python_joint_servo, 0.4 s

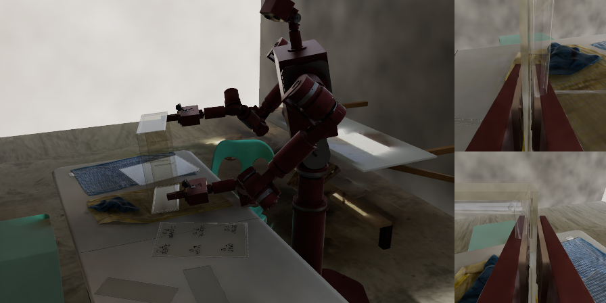R joints 138 -83 -129 -107 -22 63 42, 582 -149 323, 99 9 -10, 9 -100 0, 3. L joints 38 97 27 -59 29 89 -126, 539 91 90, 98 8 -18, 8 -100 0, 3. Base. Head 22 60. Camera 303 1953 951, 1 -94 -34, -100 -1 0
right.servo_j([2.402, -1.454, -2.257, -1.871, -0.393, 1.102, 0.730])
right.gripper.move(0.003)
left.servo_j([0.664, 1.688, 0.475, -1.022, 0.507, 1.552, -2.195])
left.gripper.move(0.003)
base.move(0.000, 0.000, 0.000)
head.move(0.392, 1.050)

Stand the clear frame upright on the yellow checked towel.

right.servo_j([2.371, -1.440, -2.277, -1.854, -0.453, 1.034, 0.787])
right.gripper.move(0.000)
left.servo_j([0.681, 1.716, 0.505, -0.923, 0.517, 1.537, -2.249])
left.gripper.move(0.000)
head.move(0.391, 1.049)
